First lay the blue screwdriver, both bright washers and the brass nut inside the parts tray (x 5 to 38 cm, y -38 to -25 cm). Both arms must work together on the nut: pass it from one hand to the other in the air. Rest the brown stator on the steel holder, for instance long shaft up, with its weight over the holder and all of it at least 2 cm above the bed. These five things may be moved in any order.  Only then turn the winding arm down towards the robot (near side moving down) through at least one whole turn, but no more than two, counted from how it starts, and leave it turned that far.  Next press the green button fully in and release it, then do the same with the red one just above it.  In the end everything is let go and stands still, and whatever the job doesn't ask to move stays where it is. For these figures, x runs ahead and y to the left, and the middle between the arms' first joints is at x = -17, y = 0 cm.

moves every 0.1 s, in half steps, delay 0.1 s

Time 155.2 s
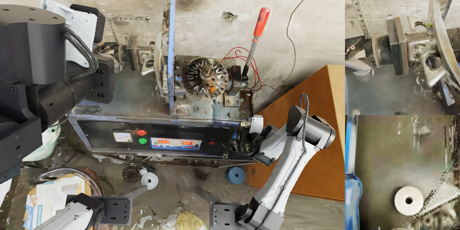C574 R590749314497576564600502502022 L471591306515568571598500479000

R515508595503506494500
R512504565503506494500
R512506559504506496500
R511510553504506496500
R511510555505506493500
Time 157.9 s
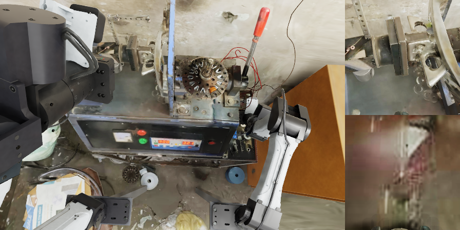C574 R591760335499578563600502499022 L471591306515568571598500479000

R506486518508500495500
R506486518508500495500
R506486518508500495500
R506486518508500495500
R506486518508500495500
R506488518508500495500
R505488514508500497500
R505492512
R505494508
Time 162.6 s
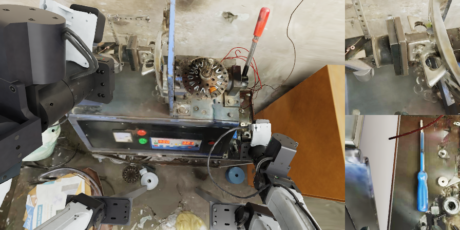C574 R564682288498575566600497507034 L470591306515568571598500479000

R435486472492514505500
R444480477494518503500
R447472487498518500500
R448460499504520500500
R448454505510522499500
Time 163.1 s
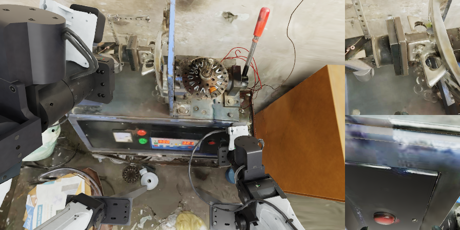C574 R544678284493577564599500511034 L470591306515568571598500479000

R450456507510524499500
R450462507512526499500
R451462511514528499500
R447462513516530498500
R445460517520532498500
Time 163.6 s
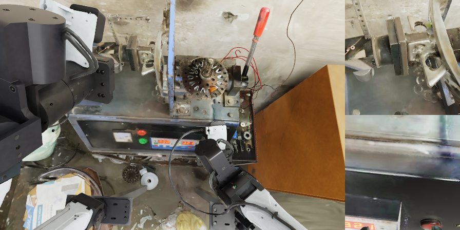C574 R528673284497575566600498507034 L470591306515568571598500479000

R444460519522534498500
R446464519524536498500
R448466519524538498500
R448468519526540498500
R447468517526540498500
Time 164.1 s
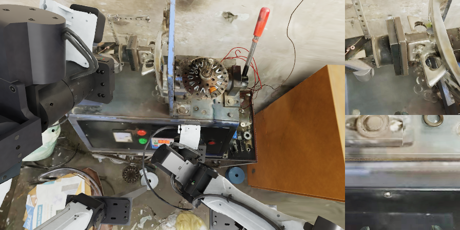C574 R512670286506569572600496495034 L470591306515568571598500479000

R449470517528540495500
R451470515527540493500
R455472514527538491500
R457470514525538490500
R461470514525536488500
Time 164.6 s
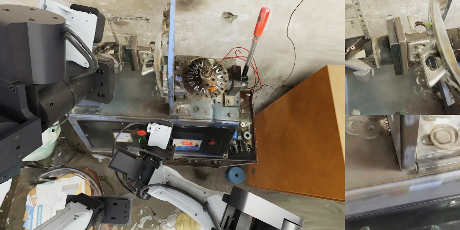C574 R493669290520561577597498476034 L470591306515568571598500479000

R466470521525536486500
R471474529525534484500
R486478546522530480500
R500480560520526478500
R521482572516522478500
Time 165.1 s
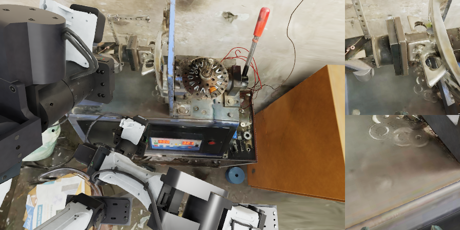C574 R477670296535553578590503458034 L470591306515568571598500479000

R536484585514518479500
R546484586510514479500
R539486575508508481500
R528486562506502481500
R518484540506500483500
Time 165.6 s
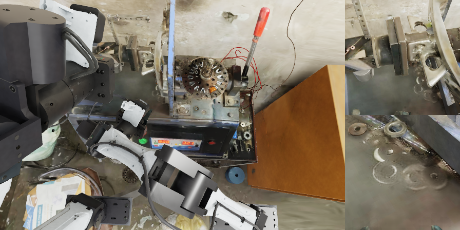C574 R479672310545548576585503447034 L470591306515568571598500479000

R513484535505500485500
R515486535505500485500
R519486534505500485500
R523486534504502484500
R521486530504502484500
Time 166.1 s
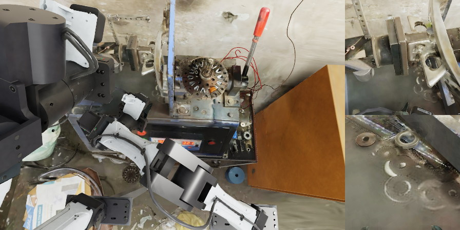C574 R480673316545546576585503447034 L470591306515568571598500479000

R519486528505502485500
R521486526503502486500
R521484526503502486500
R520484522503502486500
R520484516503500486500
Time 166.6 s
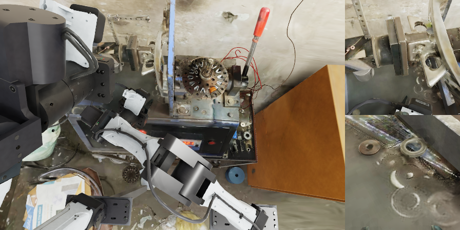C574 R480673320546546576584503447034 L470591306515568571598500479000

R521484510503500486500
R521482508503500486500
R523484508503502486500
R525484506502502484500
R525484506502502484500
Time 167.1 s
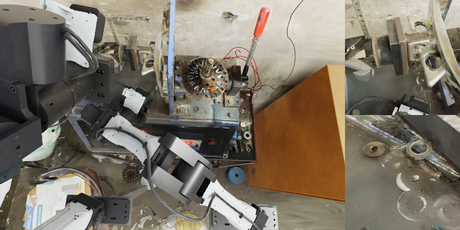C574 R479673321546546576585504447034 L470591306515568571598500479000

R525484506502502484500
R525484506502502484500
R525484506502502484500
R523486506501502486500
R518488504501502488500
R518490504501502488500
R516490502501500490500
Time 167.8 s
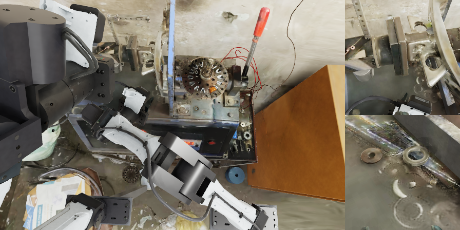C574 R480673321547544577585503447034 L470591306515568571598500479000

R516490504501500490500
R516490504499500490500
R516490502499502490500
R518490502499502490500
R516490502501502490500
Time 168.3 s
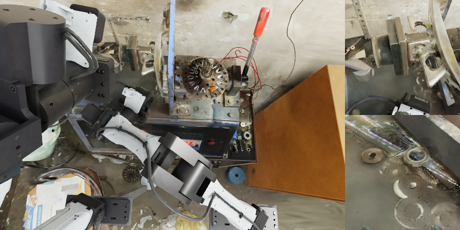C574 R480672321547544577585502447034 L470591306515568571598500479000

R516490502501502492500
R516490502501502492500
R516490502501502492500
R516490502501502490500
R516490502501502490500
R514492503501502492500
R512492503499502494500
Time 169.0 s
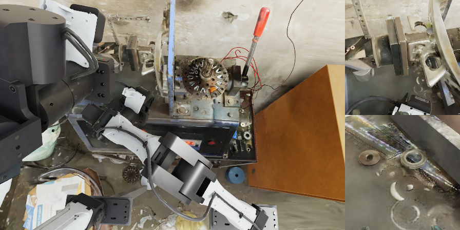C574 R481672321548543577585500447034 L470591306515568571598500479000

R510492503
R510492503
R510492503
R508492503
R508492503
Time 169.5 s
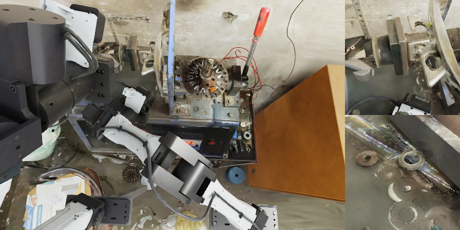C574 R481672321548543576585500447034 L470591306515568571598500479000

R508492503
R508492503
R508492503
R508492503
R508492503
R506492503
R504494504
R502496502
hold
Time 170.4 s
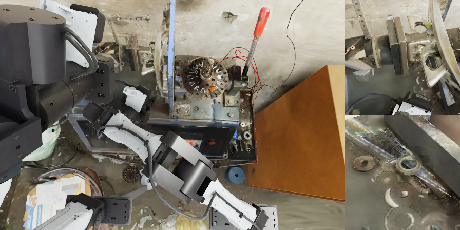C574 R482671321549543576584499446034 L470591306515568571598500479000

hold
R509506509
R514512519
R521518526
R525524530
R525520532
R522514536
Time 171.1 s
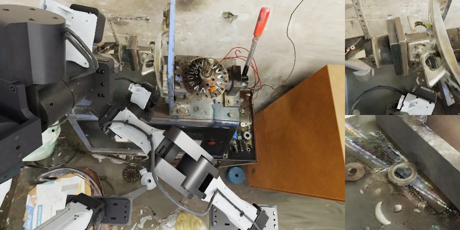C574 R486675325551542575583497445034 L470591306515568571598500479000

R520504538
R516494539504496504500
R507488533505494506500
R500486526505494506500
R498490520503494508500
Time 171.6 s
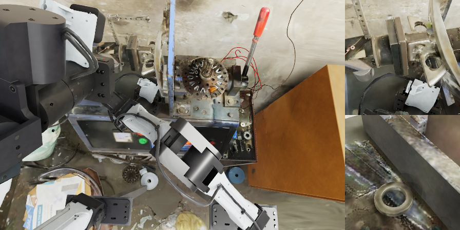C574 R492678332552540575583495445034 L470591306515568571598500479000

R500494518501496508500
R501496512499496508500
R501500510497496508500
R499504508497496508500
R497510508497496508500
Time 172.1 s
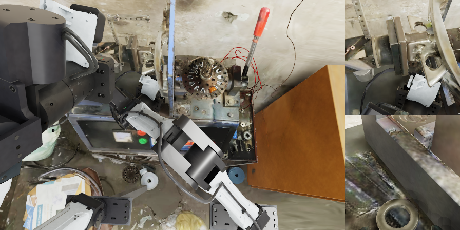C574 R493678335552539576583496445034 L470591306515568571598500479000

R499512506495496509500
R496512502495496507500
R494510501495494507500
R494510499495494507500
R494510497495494507500
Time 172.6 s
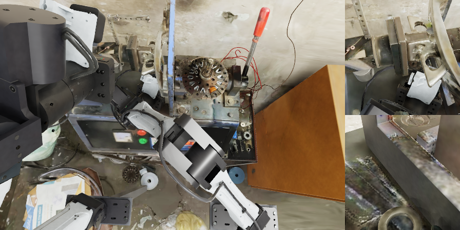C574 R494679336552538576583497445034 L470591306515568571598500479000

R494510497495496507500
R494510497493496507500
R496510496493496507500
R494510497493496507500
R494510497493496507500
R494510497493496507500
R494510497493496507500
R494510497493496507500
R494510497493496507500
R494510497493496507500
R494510497493496507500
R494510497495496507500
R494510497495496507500
R496508496495496507500
R496508496494496505500
R496508496492496505500
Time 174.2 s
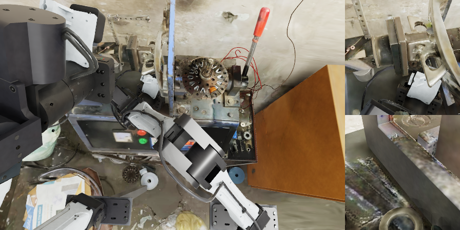C574 R494679336552538577583498445034 L470591306515568571598500479000

R496508496494496503500
R496508496494496503500
R496508496494496505500
R496508496494496503500
R496508496494496503500
R496508504494496503500
R495506511492496503500
R495506515494496505500
R494504519494496505500
R496504520494496503500
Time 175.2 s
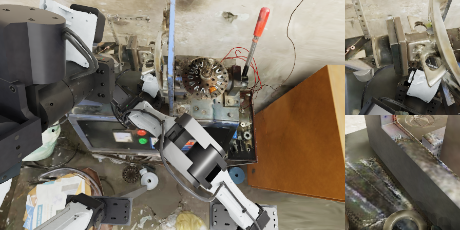C574 R493679337551539577584498446034 L470591306515568571598500479000

R494504523
R494504521
R493504515
R493504509
R494504505
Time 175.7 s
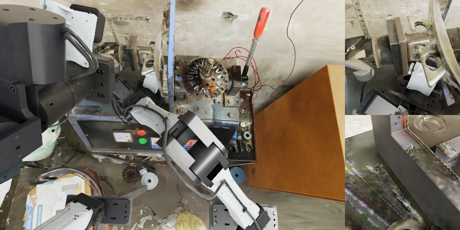C574 R493679340549543576585497447034 L470591306515568571598500479000

R494504505
R494504505
R494504505
R494504505
R494504505
R494504505
R494504505
R498504502
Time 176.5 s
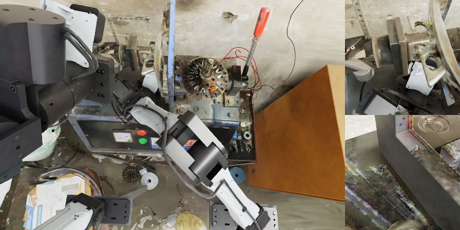C574 R493679340549542576585498447034 L470591306515568571598500479000

R498504500
R500504498
R500504498
R500504498
R500504498
R500504498
R500504498
R500504498
R500504498
R502504498
R502502498
R502504498
R502504498
R502504498
R502502502
R505502506
R505504506
R502504504
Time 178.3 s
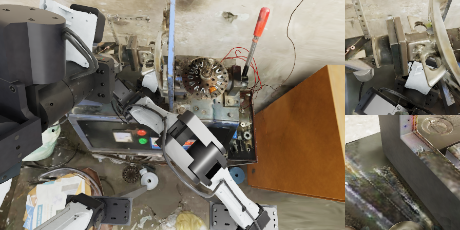C574 R493679341549541577585498447034 L470591306515568571598500479000

R504504504500502500495
R504504504498502500495
R504504502498502500492
R508504499498500500492
R508502499498500500492
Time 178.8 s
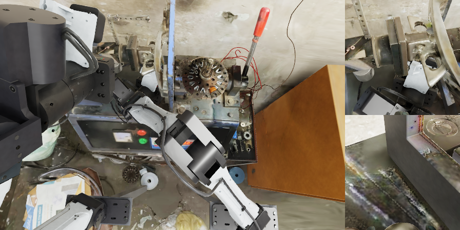C574 R492679342549541577585498447026 L470591306515568571598500479000

R510504497498500500492
R510504497498502500495
R510504497498502500495
R510504497498502500506
R510504497
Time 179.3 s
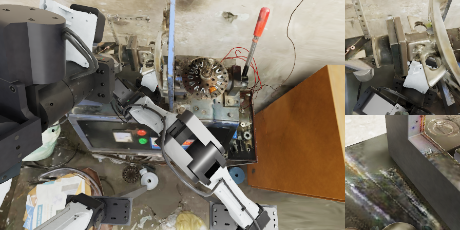C574 R492679342549541577585499447024 L470591306515568571598500479000

R510502497
R510502497
R510504497
R510504497
R510504497
R510504497
R510504497
R510504497
R510502497
R508502497
R508502497
R506502497
R506502497
R506502497
R506502497
R506502497
R506502497
R506502497
R506502497
R504502498
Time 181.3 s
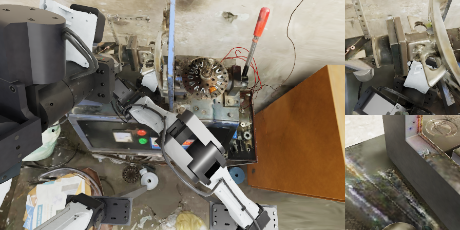C574 R492679342549541577584499446024 L470591306515568571598500479000

R502502498
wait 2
R500478498
R498456496500500500500
R498458498
R494458501
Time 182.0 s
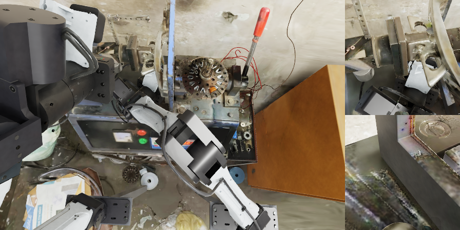C574 R493679341550541576584497446024 L470591306515568571598500479000

R474458478506500503500
R456458456506500503500
R442456437508500503500
R428454424509498505500
R426452423513498507500
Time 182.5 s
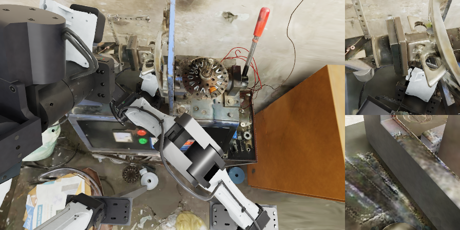C574 R490677333551544574584494446024 L470591306515568571598500479000

R437456428513500505500
R455460426510500503500
R466464423510498501500
R480464418508494499500
R486460413506490501500
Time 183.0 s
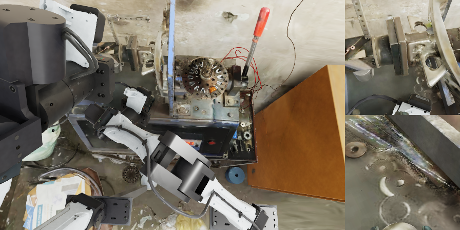C574 R482676317550545575585494447024 L470591306515568571598500479000

R490446413507488505500
R484428419507488513500
R489424425506484518500
R499434426504482518500
R520452436498478516500
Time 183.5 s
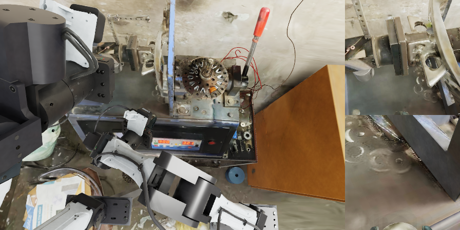C574 R485673300546547576588490453024 L470591306515568571598500479000

R525460447496474518500
R533468469494470521500
R531472485494466521500
R526476498494466523500
R525480508494466521500
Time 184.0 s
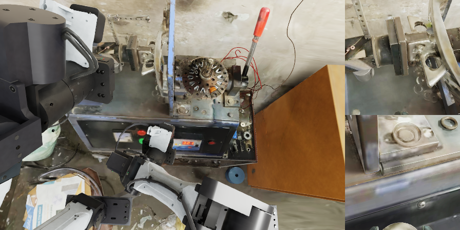C574 R501672288534556575593488467024 L470591306515568571598500479000

R527480513494466521500
R527480513494464519500
R525478514494462519500
R526476516496462518500
R526478518498462516500
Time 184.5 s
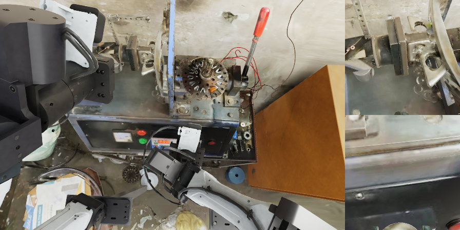C574 R519675285520568570598489482024 L470591306515568571598500479000

R528478517498464516500
R530478519499466514500
R532478519501466514500
R534480521503470512500
R536482523505472510500
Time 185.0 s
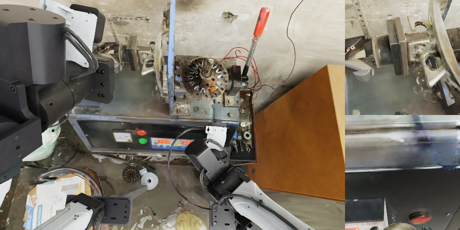C574 R535678284509577563600494493024 L470591306515568571598500479000

R537482525507474509500
R541482528509476507500
R541480532511480507500
R544480536515482505500
R546480538516484502500
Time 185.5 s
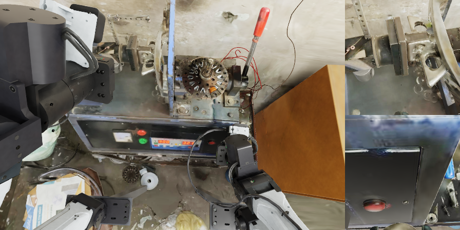C574 R551682282504583556600499495024 L470591306515568571598500479000

R552480541518486500500
R557478547520486498500
R561482548520488496500
R563484550520488494500
R565486552522488494500
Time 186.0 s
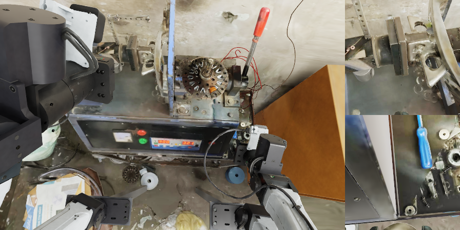C574 R566687281504586551599502489024 L470591306515568571598500479000

R570490558523488492500
R574490563527488489500
R573496573529486485500
R576498581533486483500
R573508587534484481500
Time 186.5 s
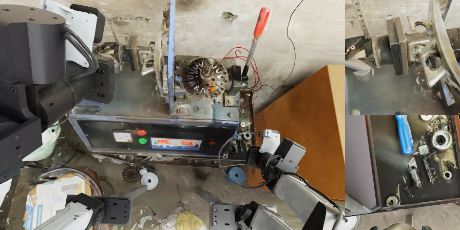C574 R578698278501589546599507485024 L470591306515568571598500479000

R573514587534486479500
R565522588536484476500
R561526591536486476500
R555530591538486476500
R551532590538486476500
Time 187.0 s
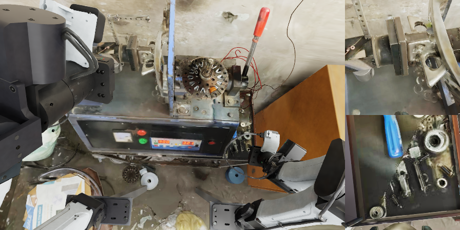C574 R583711281499588547599509487024 L470591306515568571598500479000

R549534588538486476500
R544538586536486476500
R544540582536486476500
R540544579534486477500
R537546575532488479500
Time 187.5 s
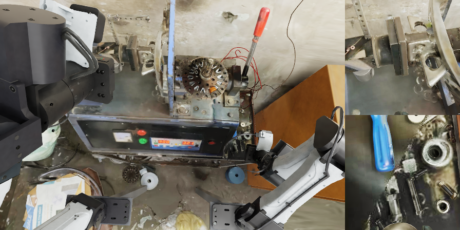C574 R585728286498585552599508491024 L470591306515568571598500479000

R535546575532488479500
R532544583530488481500
R528542588529488483500
R525536598525488484500
R520530607523488486500
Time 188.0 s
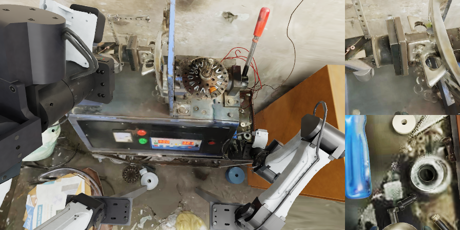C574 R589743293500581558600505493024 L470591306515568571598500479000

R511520613519490488500
R509514610515494491500
R506512606511496493500
R506512602507498493500
R507508574505500493500
